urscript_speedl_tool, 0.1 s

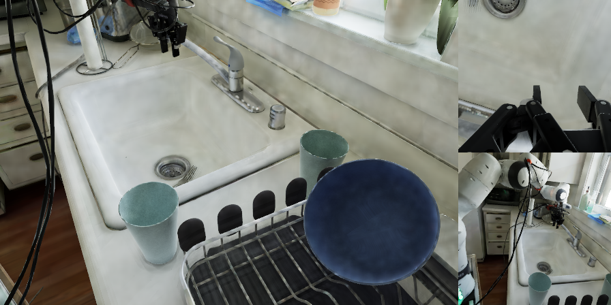R -176 363 904, 0 100 0, -78 0 62, 45. Camera 486, 0 64 77, 100 0 0

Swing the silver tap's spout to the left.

speedl(in_tool([0.002, 0.002, -0.005, 0.00, 0.00, 0.00]), a=5)
rq_move(124)
